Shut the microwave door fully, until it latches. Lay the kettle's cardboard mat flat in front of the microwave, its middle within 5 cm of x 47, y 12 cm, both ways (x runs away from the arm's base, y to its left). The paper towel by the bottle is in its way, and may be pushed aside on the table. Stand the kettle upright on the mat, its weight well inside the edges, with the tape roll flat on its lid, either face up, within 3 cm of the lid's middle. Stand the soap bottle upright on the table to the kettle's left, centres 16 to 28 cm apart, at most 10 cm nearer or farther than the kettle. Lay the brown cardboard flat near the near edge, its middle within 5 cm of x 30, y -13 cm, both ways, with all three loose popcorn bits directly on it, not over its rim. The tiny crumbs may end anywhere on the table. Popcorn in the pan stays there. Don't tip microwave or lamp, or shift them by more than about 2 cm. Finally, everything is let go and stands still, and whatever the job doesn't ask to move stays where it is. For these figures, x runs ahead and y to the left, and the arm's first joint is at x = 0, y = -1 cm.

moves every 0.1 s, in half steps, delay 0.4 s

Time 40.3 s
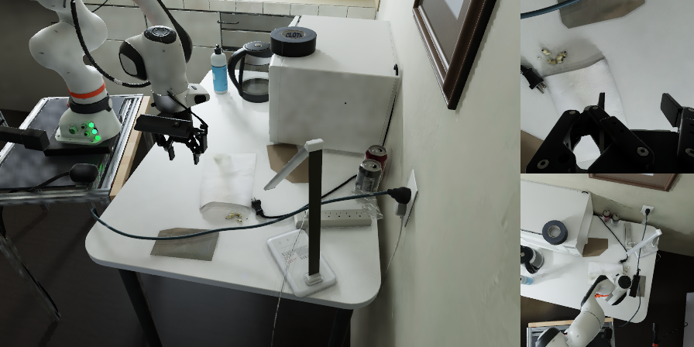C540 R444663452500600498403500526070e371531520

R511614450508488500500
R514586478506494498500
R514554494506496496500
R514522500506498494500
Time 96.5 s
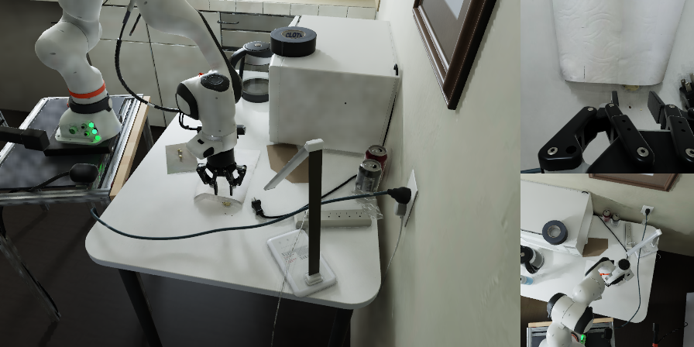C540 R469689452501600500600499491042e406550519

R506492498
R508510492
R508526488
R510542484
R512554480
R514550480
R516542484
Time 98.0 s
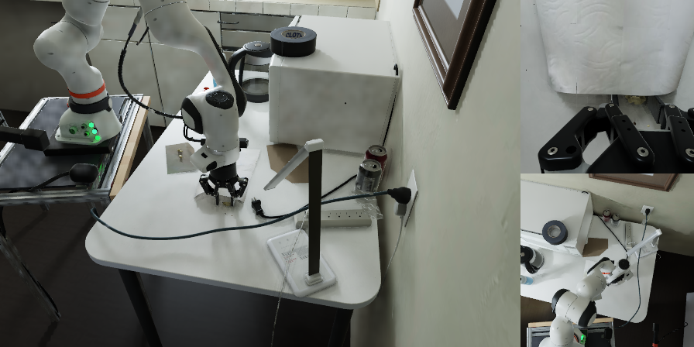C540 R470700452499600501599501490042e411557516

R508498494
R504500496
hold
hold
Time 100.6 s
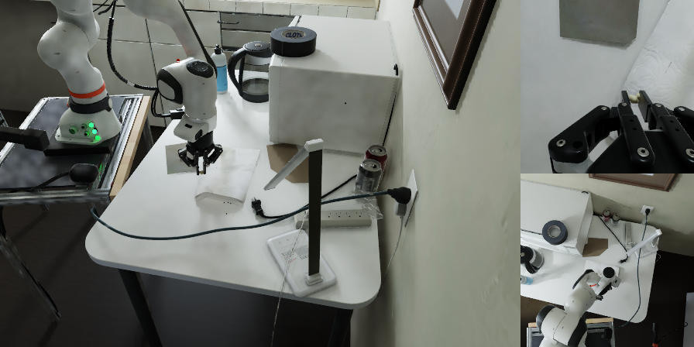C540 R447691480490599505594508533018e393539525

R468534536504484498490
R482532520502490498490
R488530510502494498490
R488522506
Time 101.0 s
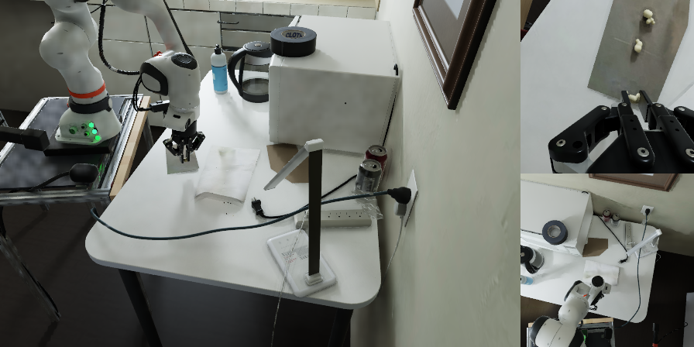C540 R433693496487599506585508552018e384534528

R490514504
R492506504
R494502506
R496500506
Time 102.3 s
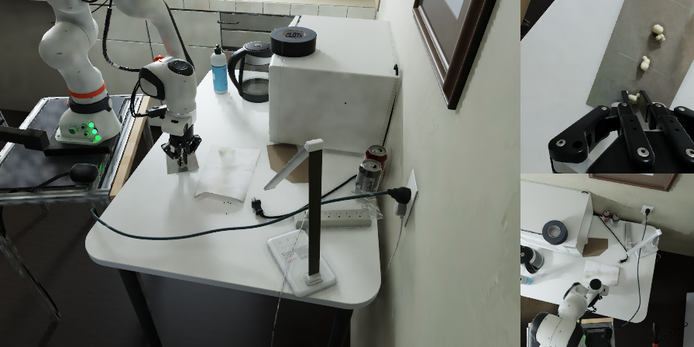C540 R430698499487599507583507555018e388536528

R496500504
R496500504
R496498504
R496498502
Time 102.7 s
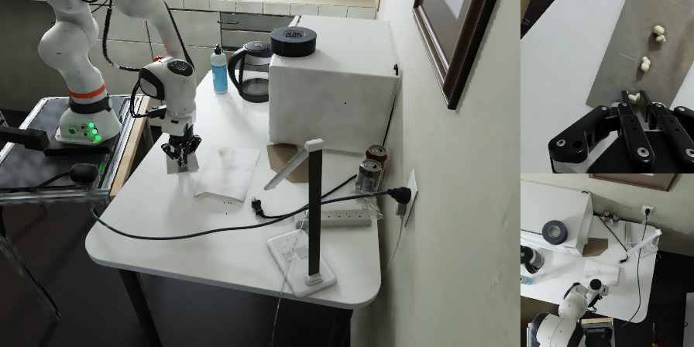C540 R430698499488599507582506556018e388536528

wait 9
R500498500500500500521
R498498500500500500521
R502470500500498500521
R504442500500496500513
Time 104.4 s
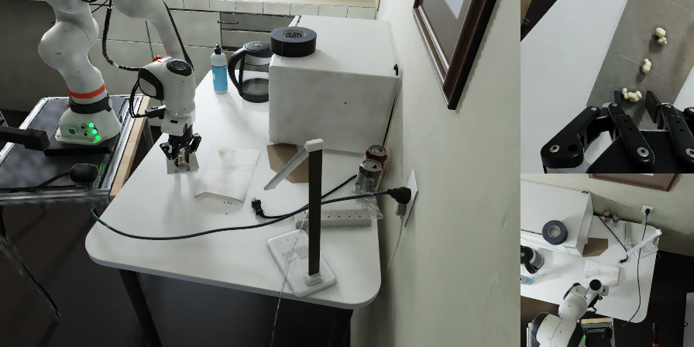C540 R430698499488599507582506557038e387535528

R592482495504420508500
R594498493502416510500
R596508489500416510500
R598514487500414512500
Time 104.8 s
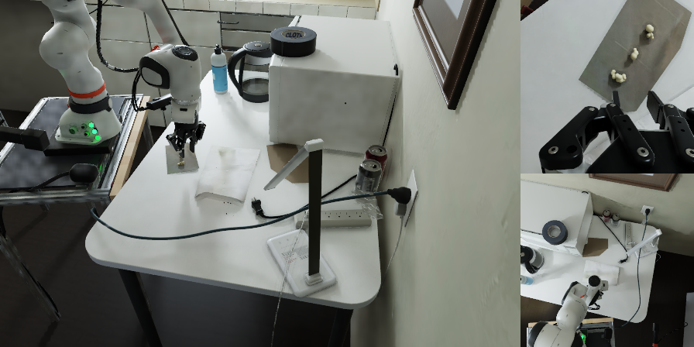C540 R437688499488599506567504574040e380532528

R598518485500416512500
R598520483500416512500
R584536481500428510500
R570554481498442510500
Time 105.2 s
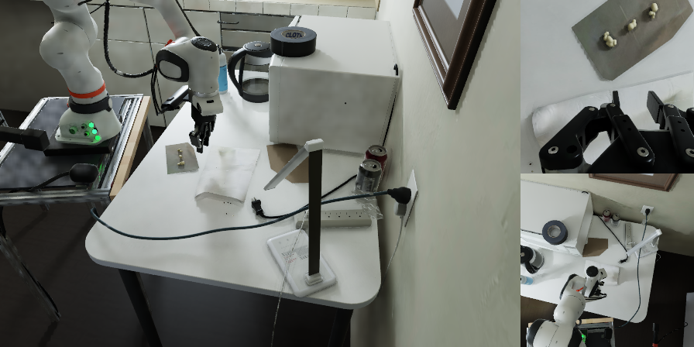C540 R450684500487599503531501595040e384533529

R544550484498462510500
R528542486498478510500
R518528488496490506500
R514516488496494506500
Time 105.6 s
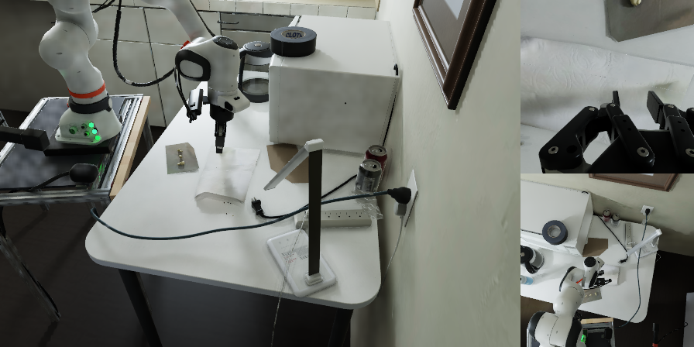C540 R463685500486599498491501600040e392537530

R512510490496496504500
R510508492
R510510492
R508510492
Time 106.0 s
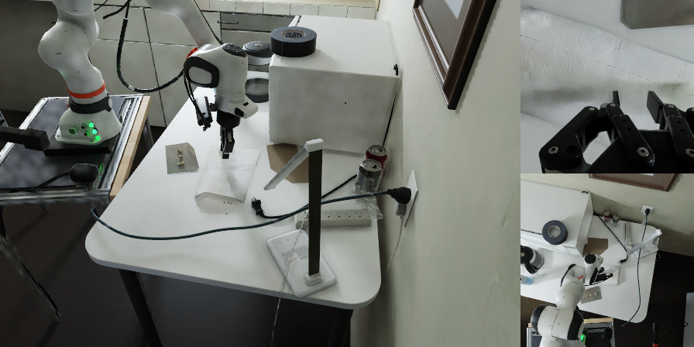C540 R466690499484599497480500598040e397541530

R508510492
R508510492
R508510492
R508510492
R508510494
R506508496
R502506498
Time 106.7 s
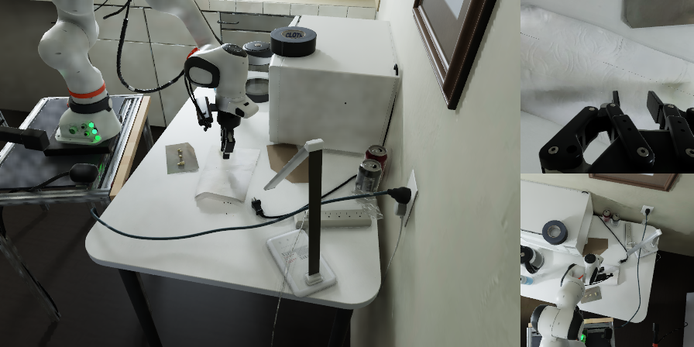C540 R467689499484599496479500598040e398541530

hold
hold
R498496502
R498496502
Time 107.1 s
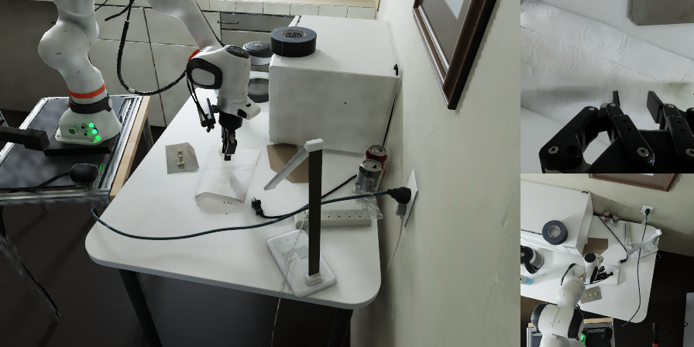C540 R468691498483598495478501597040e399542530

R498496502
R498496502
R496496502
R496496502
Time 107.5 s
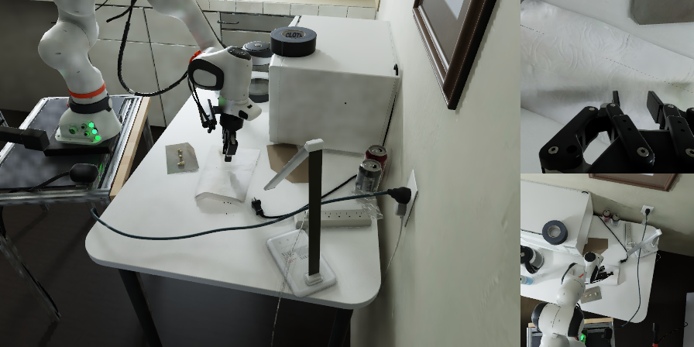C540 R468691498483598495478501597040e400543530

R496496502
R498496502
R500506486
R502516468
R502534470
R502550476
R504552490
R508546498
R512536500
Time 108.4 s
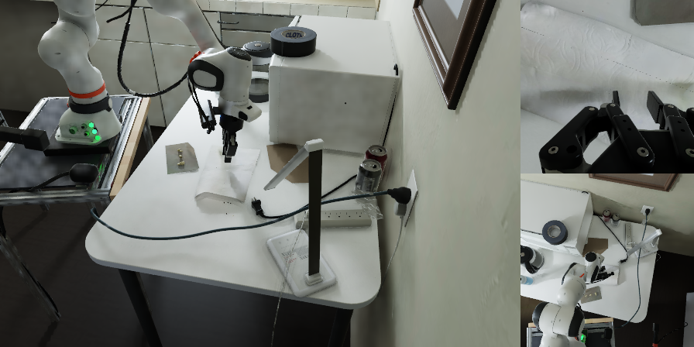C540 R468692496482598495479501598040e401543529

R512528500
R512518494502500496500
R510514490502504494500
R506512482502510494500
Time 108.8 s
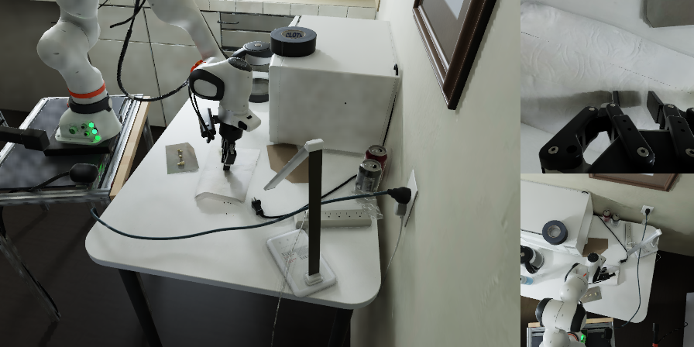C540 R467698494480598495480501598040e404547527

R504512476502514496500
R502512470502518496500
R500512466502522496500
R498512462500526498500
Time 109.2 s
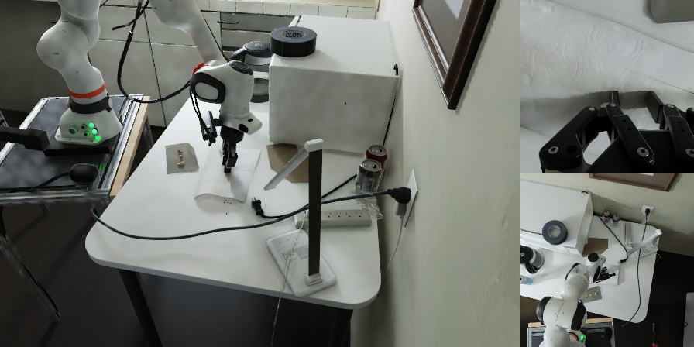C540 R468700493481598495480501598040e406548527

R496512458500530498500
R494512456500532500500
R492512456500532500500
R488512456500532500500
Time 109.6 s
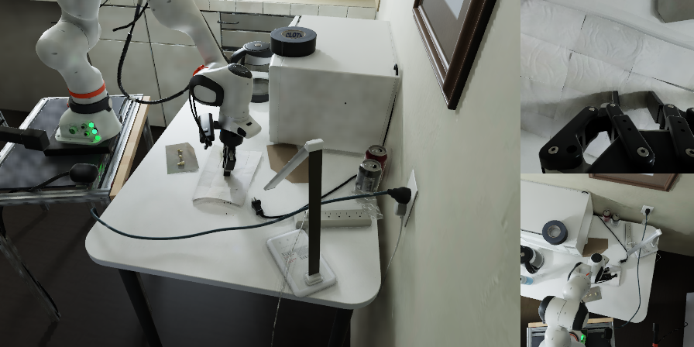C540 R468700489482598497488501599040e406549525

R484512456500530500500
R480512458500530500500
R476512458500530500500
R474512460500530500500
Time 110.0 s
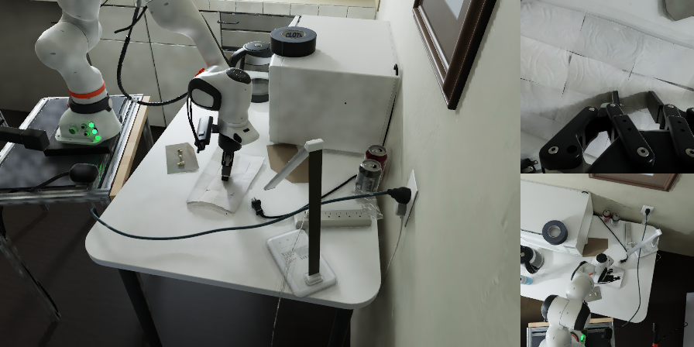C540 R467700483482598499502501600040e407549523

R472512460500530500500
R470512462500530500500
R468512462500530500500
R466512464500528500500
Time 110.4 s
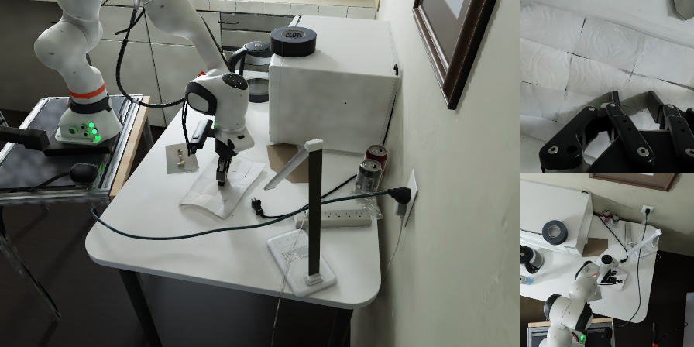C540 R465700477482598502516501599040e406550521

R464512464500528502500
R464512466500530502500
R462512466502530502500
R462512466502530500500e496504482
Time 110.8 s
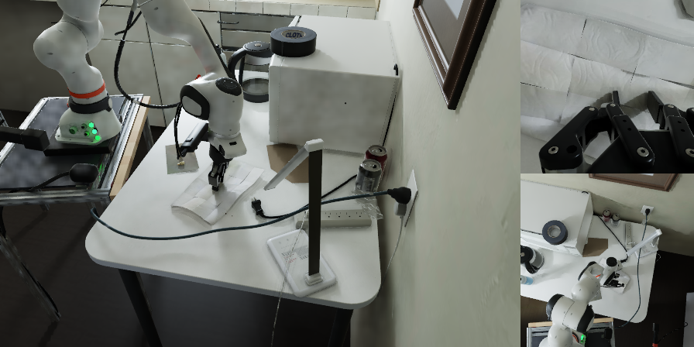C540 R462700472483598504529501596040e406550519

R462512466500532500500
R462512466500534500500
R460512468500534500500
R458512470500538500500
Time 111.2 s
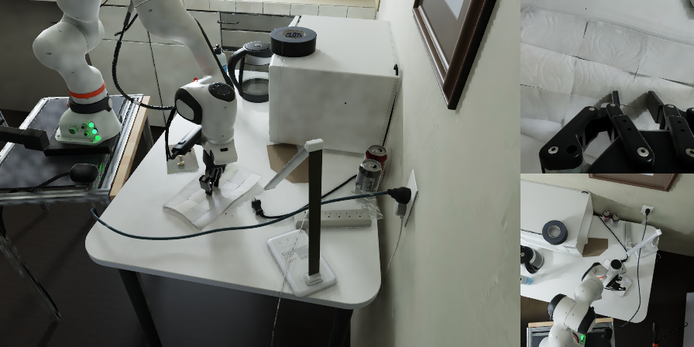C540 R458700467483598506541501591040e405550516

R456512470500540502500
R456512472500540502500
R456512474500540500500
R466502484500530500500
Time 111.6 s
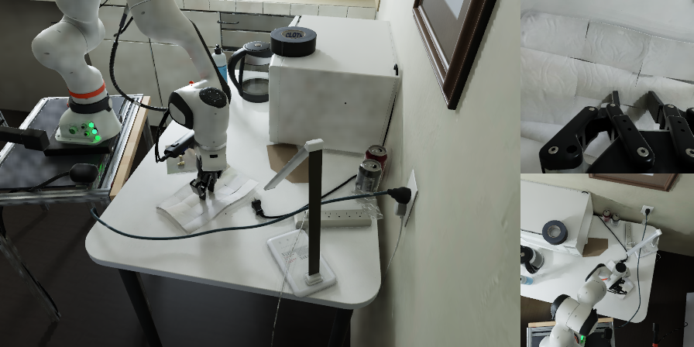C540 R454700462485598509555501584040e404550514

R472494492500522500500
R480478500500512500500
R486462506502508500500
R490426508
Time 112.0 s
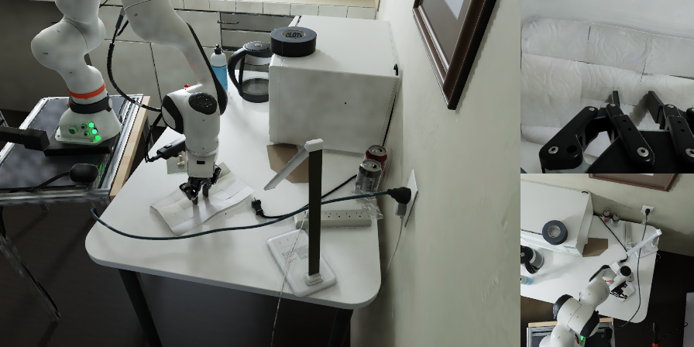C540 R450700457486598511569501573040e403550512

R492392508
R494382508
R494388512
R490424514
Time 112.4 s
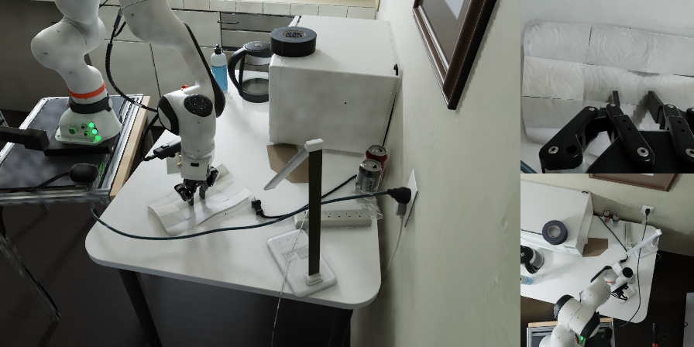C540 R447699455486598512573502568040e402549512

R486458516
R484482516
R484494516
R486496514
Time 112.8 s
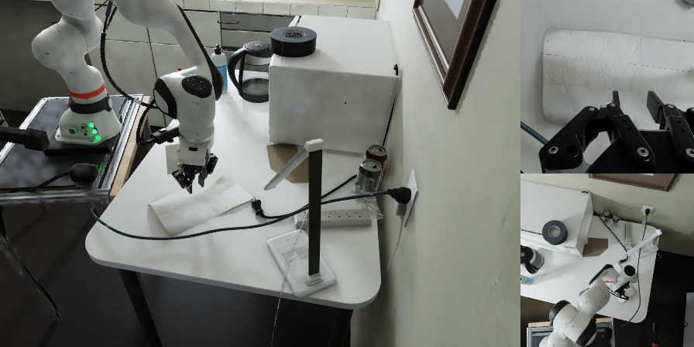C540 R448685454486598513574502568040e396544514

R488494512
R488492510
R488492510
R488492510
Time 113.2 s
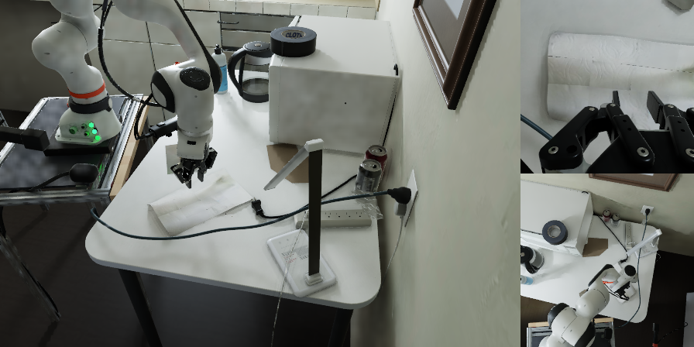C540 R448682455487598513574501568040e394542515

R488492510
R488492510
R490492510
R494492508
R498494506
hold
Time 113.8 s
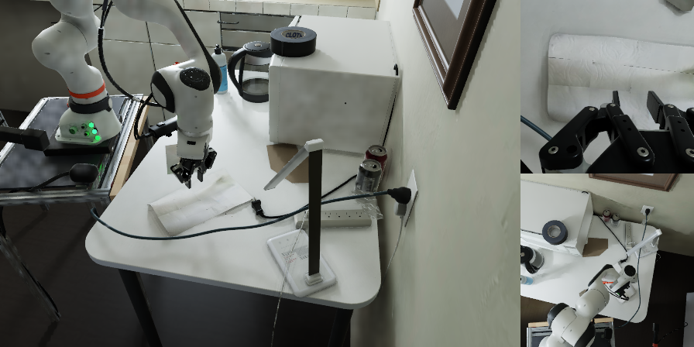C540 R448682455486598513574501567040e393541516

hold
R502502496
R502504494
R502504494
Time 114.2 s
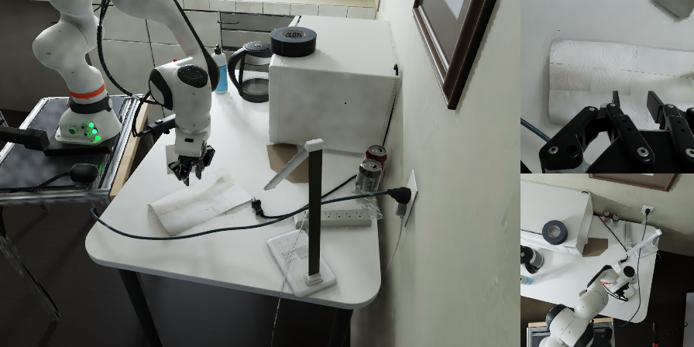C540 R446681457486598513574501567040e392540517

R502504494
R502504494
R504504496
R502504496
R502504496
R502504498
R520504508500488498500
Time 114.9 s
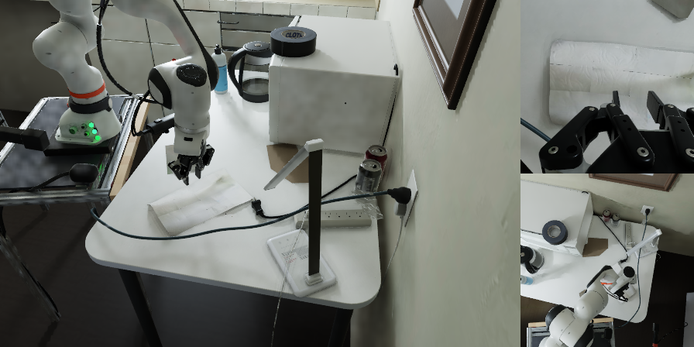C540 R446680457487598513574501567040e392540517

R540504520500474494500
R572506541502454490500
R595506557504438486500
R611506567506426484500
R621506567506420484500
R625508563508418482500
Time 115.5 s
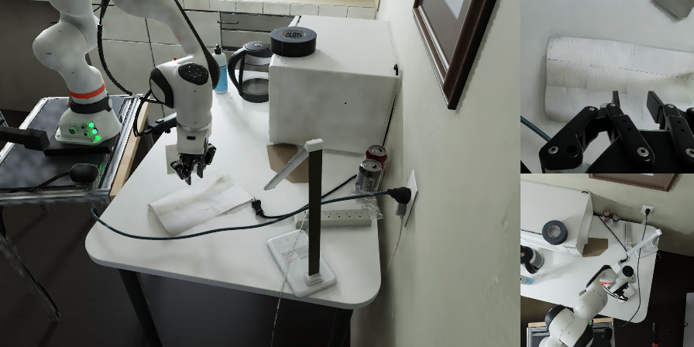C540 R449680458487598512570500572040e392540517

R627514561508418482500
R629520557508418484500
R631522555508420484500
R637524550510420482500
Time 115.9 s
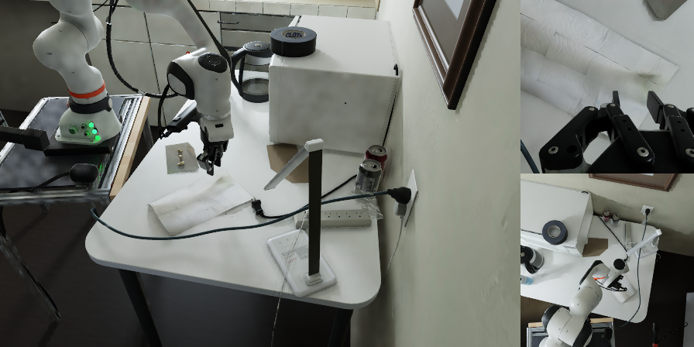C540 R463680470491599510541494591040e394540520

R640526544510420482500
R644526534512418482500
R646528530512418482500
R648528522512418484500
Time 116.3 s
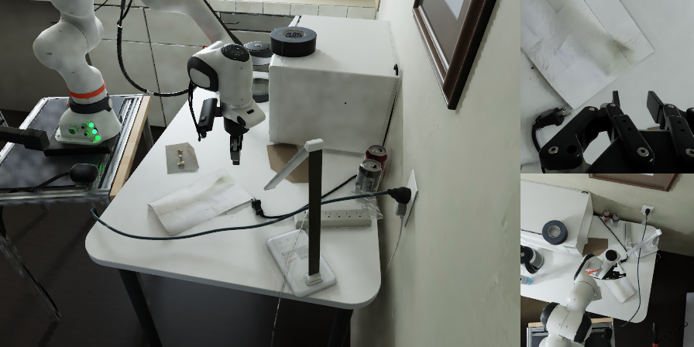C540 R480679481495599509500491600040e398543521

R650528516512418484500
R654528506512418486500e575616437
R656530498512418486500e577634433
R658532490514418486500
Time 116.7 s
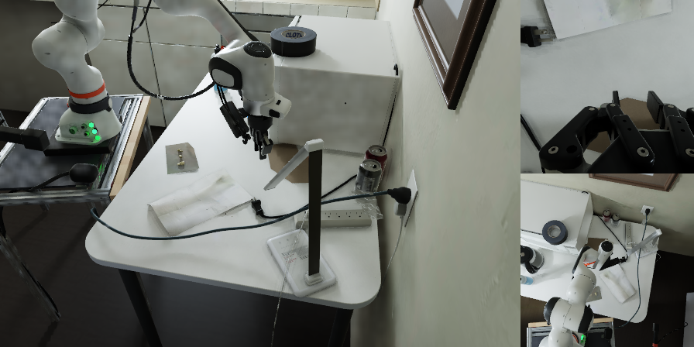C540 R498680487500599510459491591040e405549519

R658536486514420484500
R634558485512436486500
R610582487512450490500
R572574491510470494500
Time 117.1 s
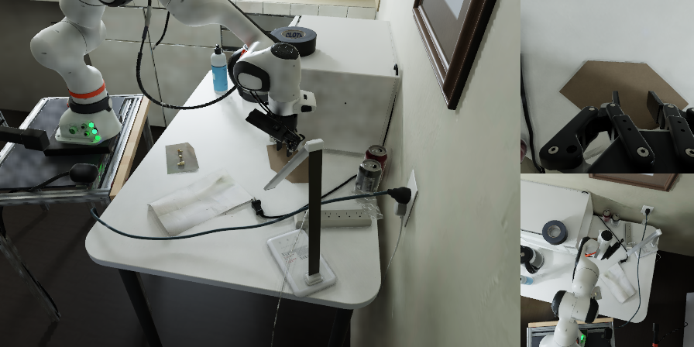C540 R518681490502599513425493566040e413561514

R548556493510482496500
R530532492508490496500
R520512494508494498500
R514504496506496498500
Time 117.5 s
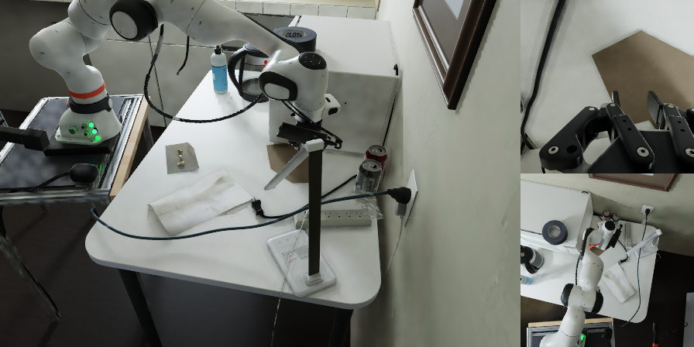C540 R534686490502599517408495540040e422578510

R510504498506496498500
R508508500506496500500
R506510500508496500500
R506510500508496500500
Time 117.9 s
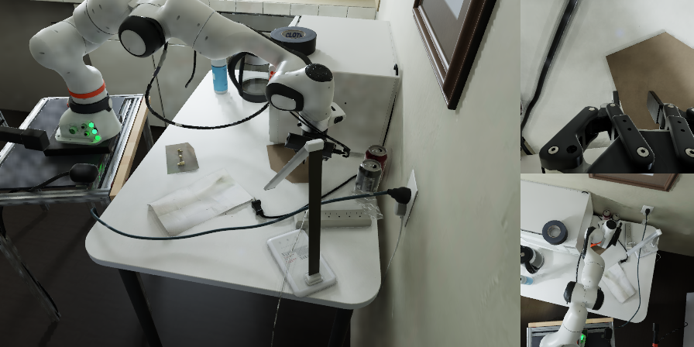C540 R537690489503598518407496536040e425586509

R506512500506496500500
R506512500506496500500
R506512500506496500500
R506512502508496498500
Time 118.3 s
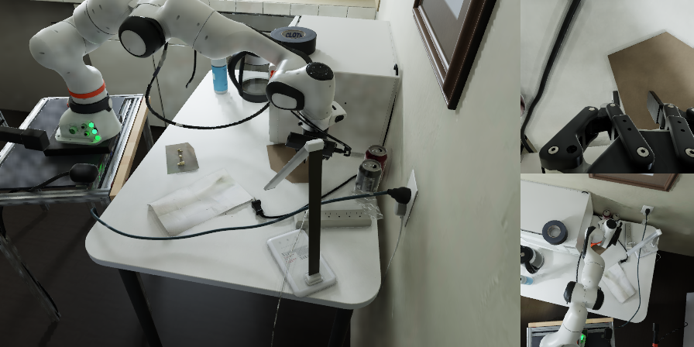C540 R538690489503598518407496536040e425587509

R506512502508496498500
R506512502508496498500
R506512502508496500500
R506514500508498500500
R506512500506498500500
R506510500506498498500
R506508500506498498500
R506506500
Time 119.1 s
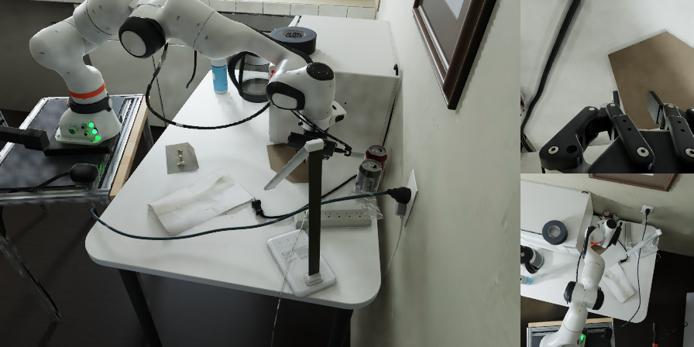C540 R538690489503598518406496535040e425587509

R506506500
R506506500
R506506500
R504506500
R502504500
hold
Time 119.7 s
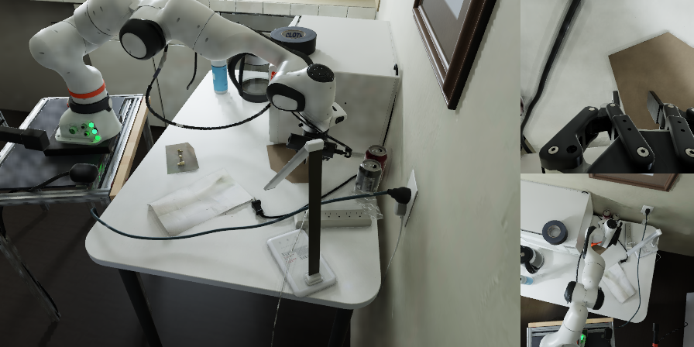C540 R538690489503598519406496535040e425588508

R502500504
R502498506
R502498506
R500500504
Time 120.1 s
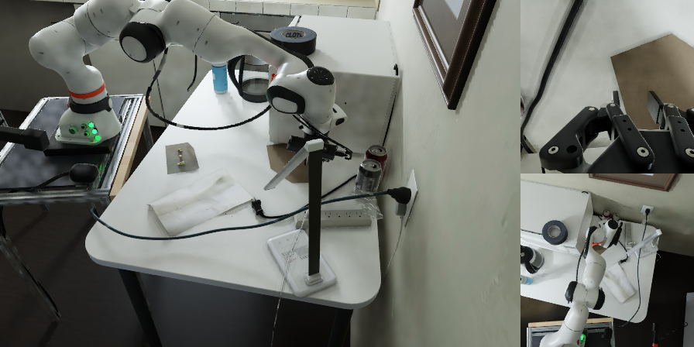C540 R538691488503598520406496534040e425589508

hold
hold
R506518494
R512536486
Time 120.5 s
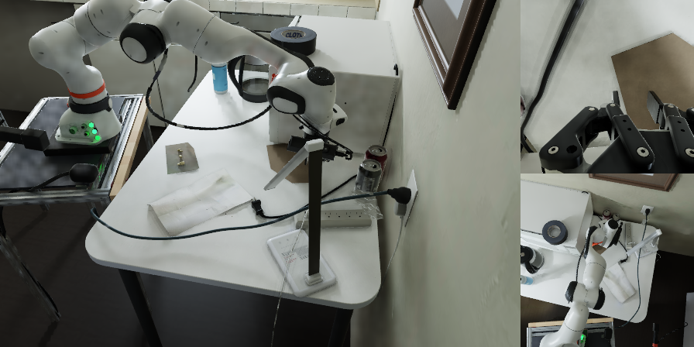C540 R538691488503598520406496534040e425590507

R512548486
R510552488
R508544492
R508532496
R508522496
R508518498
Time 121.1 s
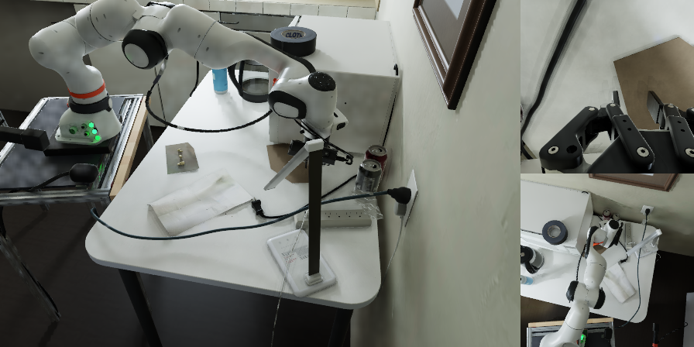C540 R539695487503598521406495534040e426594507

R504520500
R500524500498502500500
R492524502496502500500
R484524502494504502500
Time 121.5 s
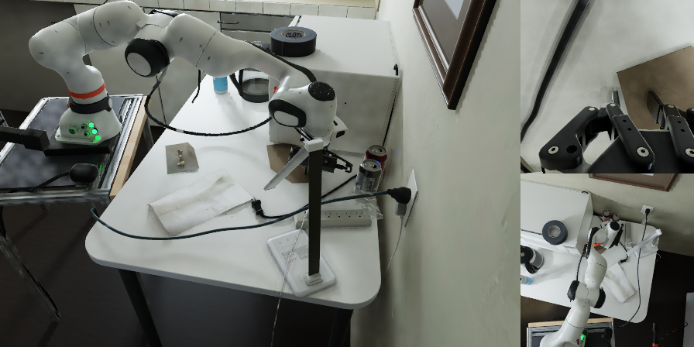C540 R539700487503598522406495534040e426599507

R474524500492506502500
R466524498492506502500
R456524496490508504500
R446524493490508506500
R438524491488510508500
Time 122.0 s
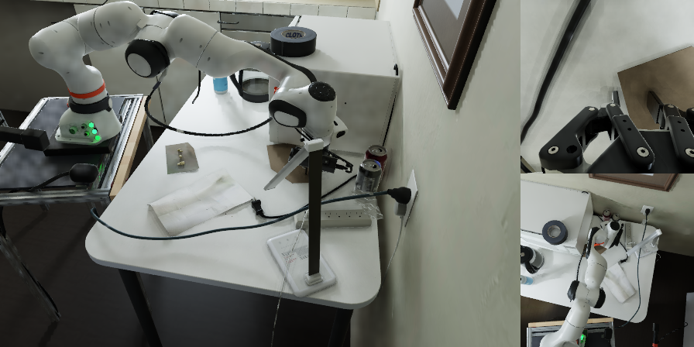C540 R539700487503598522406495534040e426599507

R428526487488510510500
R422526485488508512500
R418526483488508512500
R416526483488508512500
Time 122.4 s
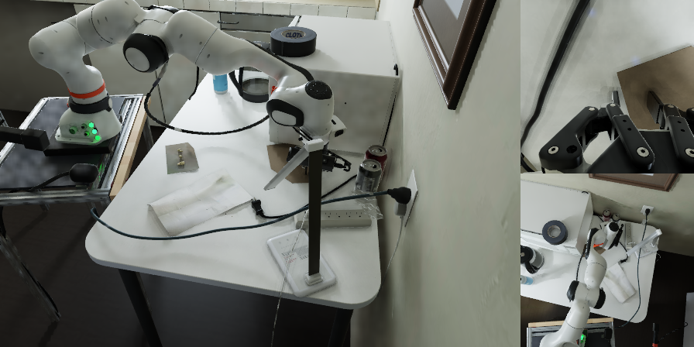C540 R539700486505598520407498536040e426595507

R414526483488508512500
R410526483486510514500
R406526483486510514500
R402526483484512516500
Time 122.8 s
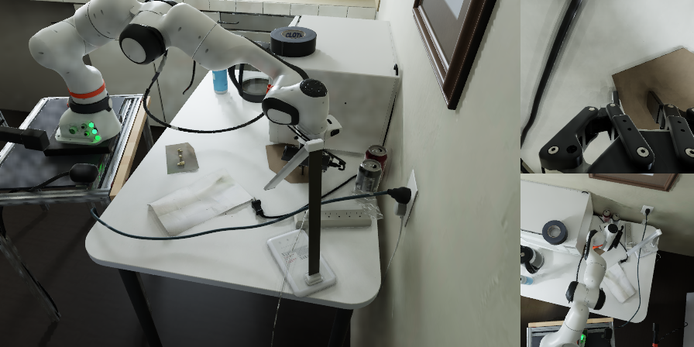C540 R536700486505598517408498539040e425590507

R400526485484512516500
R398526487482512516500
R400526487482512516500
R400526489484512516500e478442510
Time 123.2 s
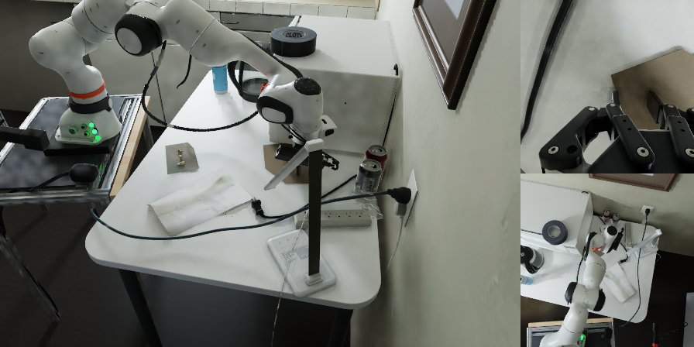C540 R532700485505599514409499541040e423584507

R398526491486512514500e478444508
R398524493488512514500
R398524495490514512500
R398524497490514512500
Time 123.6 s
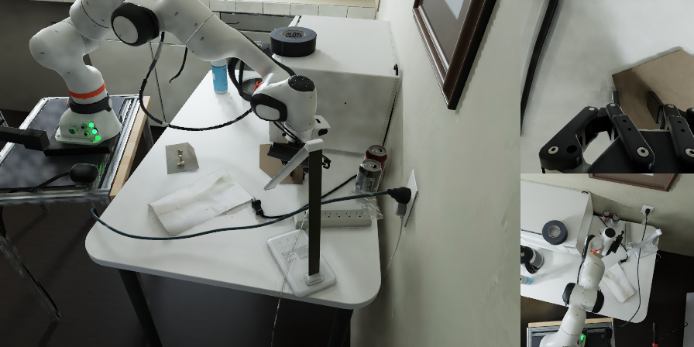C540 R526700484503600509411498545040e422579509

R398524499490514510500
R398524503492514510500
R398524507492514510500
R398524511494512510500
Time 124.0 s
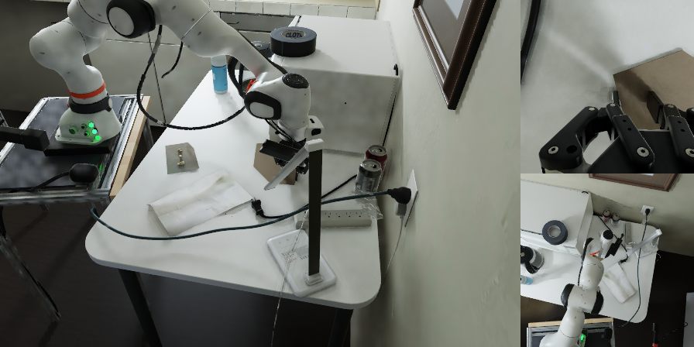C540 R521700483500600506413497549040e420575509

R398522513494512510500
R398522517494514510500
R400522519496514510500
R400522523496514508500
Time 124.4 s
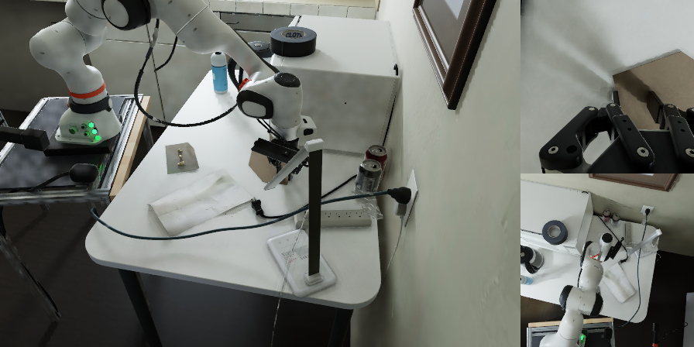C540 R515700483500600505416498554040e418570510

R402522523496514508500
R404522527496514508500
R404522529498514508500
R406520531498514508500
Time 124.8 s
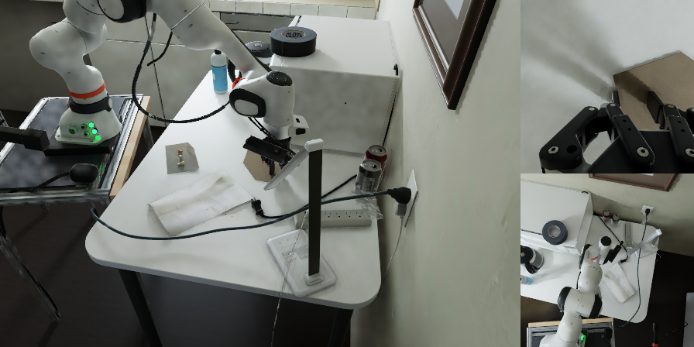C540 R509700485499600504418497558040e416566511

R410520531498514508500
R416520529498514508500
R424520525498512506500
R428520523498510506500
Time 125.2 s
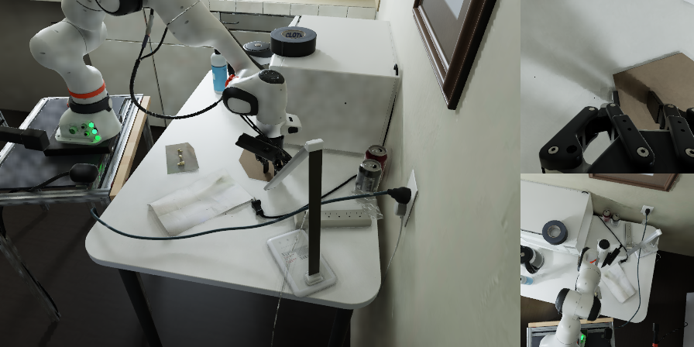C540 R504700487499600503421497561040e414562512

R430520523498510506500
R430520523500510506500
R430520525500510506500
R434520523500510506500
